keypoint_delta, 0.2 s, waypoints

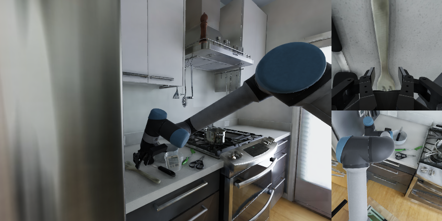R -120 318 655, -31 91 28, -67 0 -74, 43. Camera 379, 0 7 100, 100 0 0

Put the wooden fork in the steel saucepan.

R497511510501500503496499496
